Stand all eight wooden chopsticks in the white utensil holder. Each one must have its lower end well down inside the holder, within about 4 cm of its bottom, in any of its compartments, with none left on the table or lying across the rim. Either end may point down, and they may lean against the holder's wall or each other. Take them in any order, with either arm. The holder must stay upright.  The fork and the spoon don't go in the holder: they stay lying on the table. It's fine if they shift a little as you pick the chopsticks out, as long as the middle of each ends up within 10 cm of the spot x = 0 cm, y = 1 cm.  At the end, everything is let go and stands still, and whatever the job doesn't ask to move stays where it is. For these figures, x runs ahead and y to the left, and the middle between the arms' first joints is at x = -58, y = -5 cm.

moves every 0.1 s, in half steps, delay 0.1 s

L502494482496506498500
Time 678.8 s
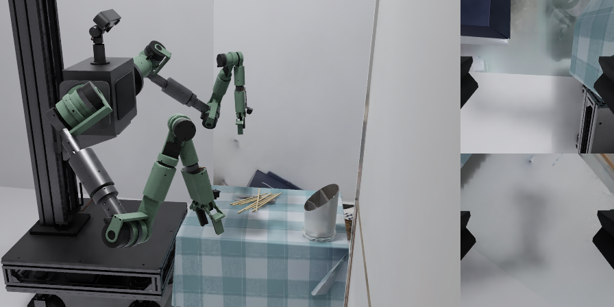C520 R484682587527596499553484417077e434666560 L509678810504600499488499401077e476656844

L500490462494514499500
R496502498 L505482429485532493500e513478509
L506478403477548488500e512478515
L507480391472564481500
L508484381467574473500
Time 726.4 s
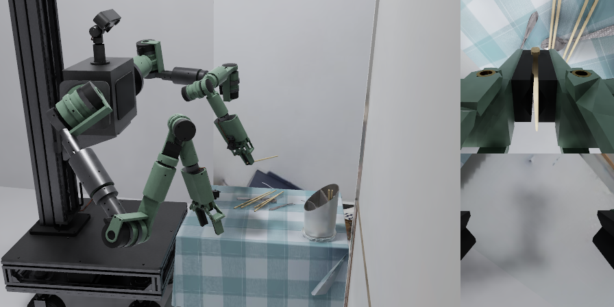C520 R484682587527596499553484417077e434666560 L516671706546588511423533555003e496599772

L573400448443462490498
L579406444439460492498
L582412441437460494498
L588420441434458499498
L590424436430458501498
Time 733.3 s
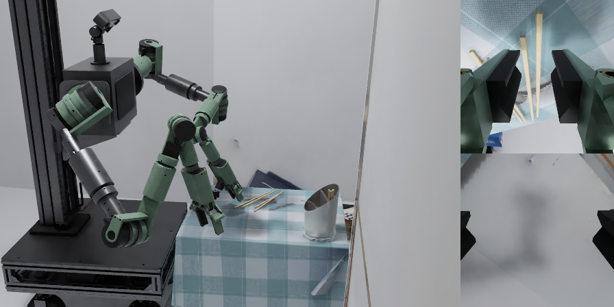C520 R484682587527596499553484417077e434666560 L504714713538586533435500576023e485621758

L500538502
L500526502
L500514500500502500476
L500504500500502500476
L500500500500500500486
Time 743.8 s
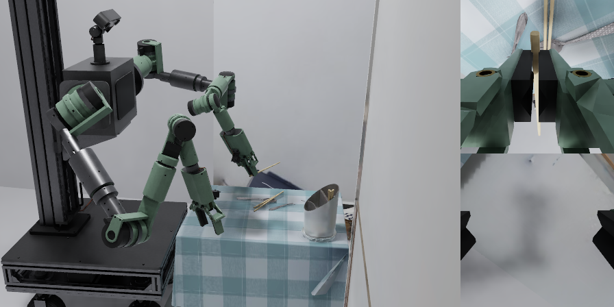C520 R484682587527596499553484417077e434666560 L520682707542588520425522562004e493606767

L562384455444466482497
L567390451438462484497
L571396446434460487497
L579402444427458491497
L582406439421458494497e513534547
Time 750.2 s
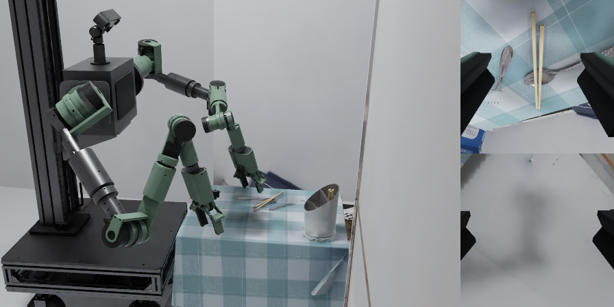C520 R484682587527596499553484417077e434666560 L519701705527591531423500564054e483615753

L511568505507498493468
L509582505505498493488
L502570502504498498505
L500552500
L500534500
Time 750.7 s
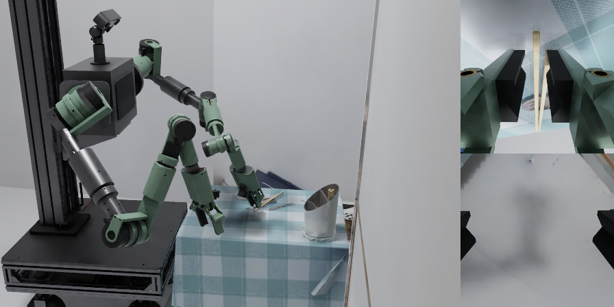C520 R484682587527596499553484417077e434666560 L521718706530588536422500562016e474624746

L502522502
L502510500500500500484
L502502500500500500484
L502502498500500500491
L496504500
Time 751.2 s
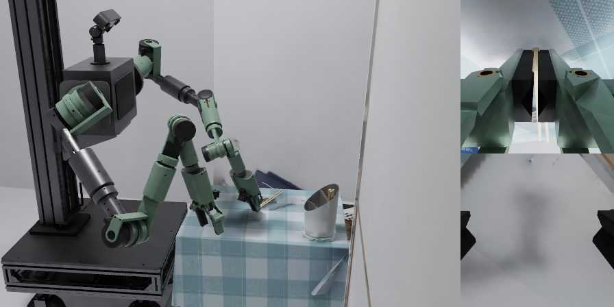C520 R484682587527596499553484417077e434666560 L522721705531588536423501564003e473622744

hold
hold
hold
hold
L500474500
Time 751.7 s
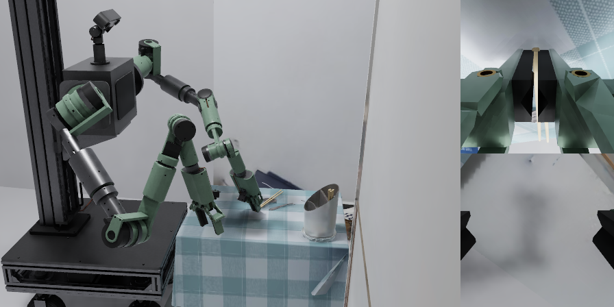C520 R484682587527596499553484417077e434666560 L522721705530588536423501563003e472621743

L502446500
L511402493496498496498
L521372488493496495498
L532358483485490490498
L536360476474482485498
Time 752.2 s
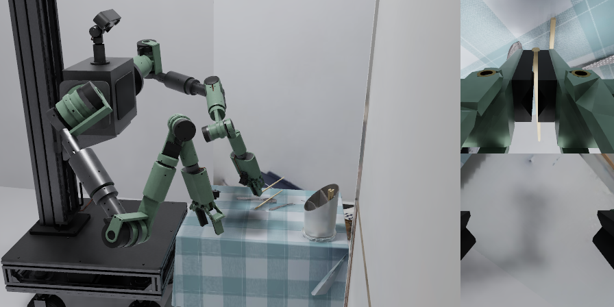C520 R484682587527596499553484417077e434666560 L523700703531589533421505561003e481607749

L545362471464478480498
L549364469457474476498
L557368464449468477498
L560372460441464478498
L568376455431462479498
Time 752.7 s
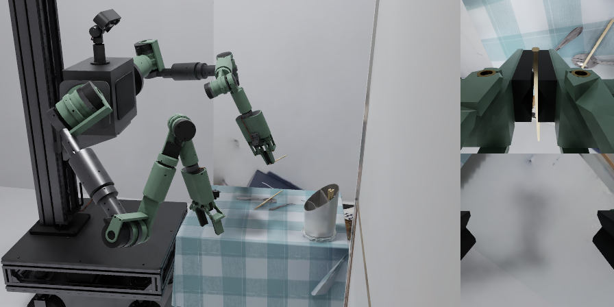C520 R484682587527596499553484417077e434666560 L535666695543590508413539529003e493587765

L573380450424460482498
L579390448416458487498
L585398443411458491498
L592416440407464500498
L596428434406468504498e516602555
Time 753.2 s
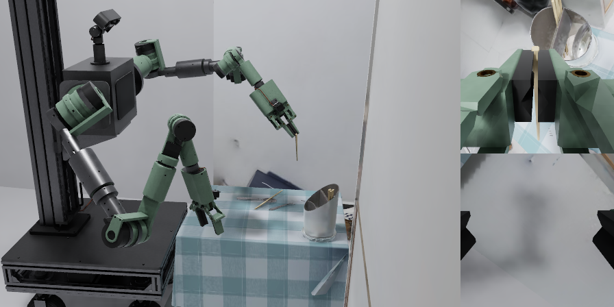C520 R484682587527596499553484417077e434666560 L555635679559572463420544458003e501587786

L601456431418474506498e504608516
L601482427433482509498
L576504440464492506498
L549514453490500501498
L521508474
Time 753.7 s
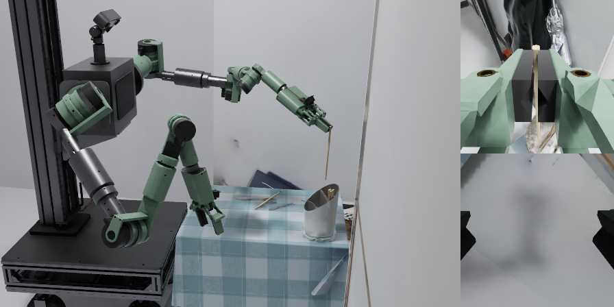C520 R484682587527596499553484417077e434666560 L579628663565546439430506429003e501606788

L505500491
hold
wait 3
L503514508
L505528514
L505566512
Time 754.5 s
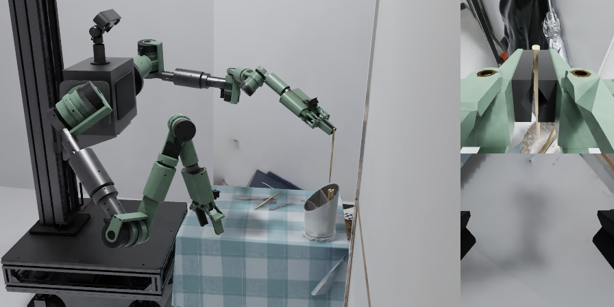C520 R484682587527596499553484417077e434666560 L581628661564545438429506430003e500606784

L502596504
L500612500
L498610498
L498606500
L498602502
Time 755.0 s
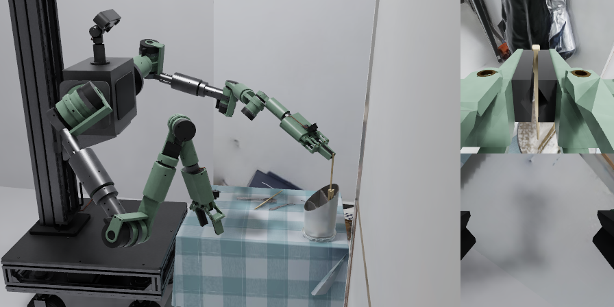C520 R484682587527596499553484417077e434666560 L582654662565545439429506430003e497621786

L498582500
L498562500
L498542500
L500530500e487526493
L500516500500500500514
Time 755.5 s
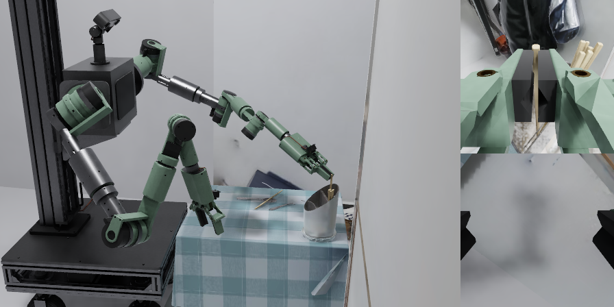C520 R484682587527596499553484417077e434666560 L582671663565546439429506430003e493631785

L498506500500500500512
L500502500500500500510
hold
hold
hold
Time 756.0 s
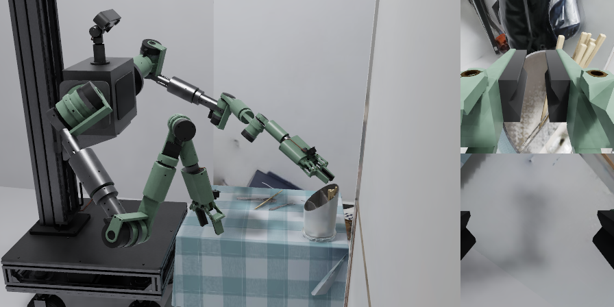C520 R484682587527596499553484417077e434666560 L582672663565546439429506430013e492633784

hold
hold
L482494518
L464488536
L432486561514502499540
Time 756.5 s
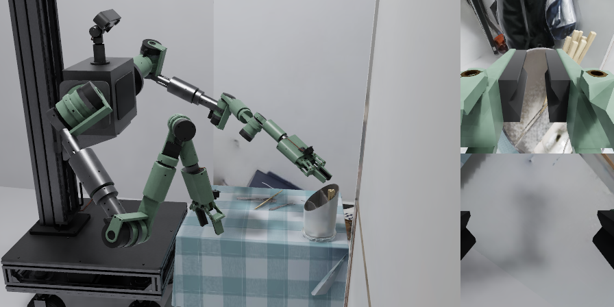C520 R484682587527596499553484417077e434666560 L578671664564545438428506431013e493633787

L408486582526504495540
L392492586552514493537
L388502586576520492518
L391504576586530495506
L392512565591536501500e515396432
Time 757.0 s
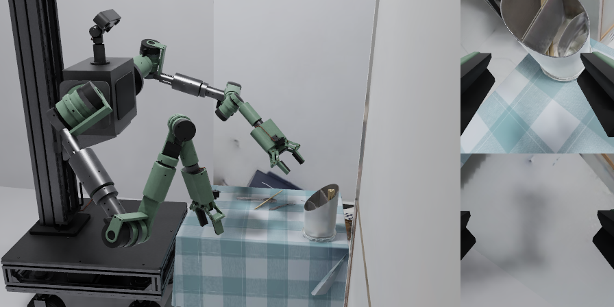C520 R484682587527596499553484417077e434666560 L552671685560567456422538450059e499623797

L401518556591540505500e501410409
L404526548590544511500
L414536543586548519500
L419544536583550526500
L433556529576546530500
